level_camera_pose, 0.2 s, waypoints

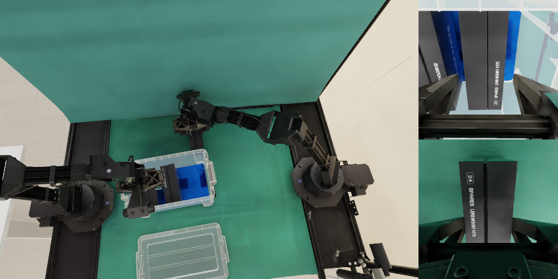R -73 901 415, 1 100 0, 98 -1 17, 53. L -231 844 179, -3 100 0, -98 -3 -18, 64. Camera 985, -1 92 39, 100 1 0
R482725354501600500598499517053 L442711295497600500402497482064

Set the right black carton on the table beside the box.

R481725353501600500598499518042 L442711295497600500402497482065
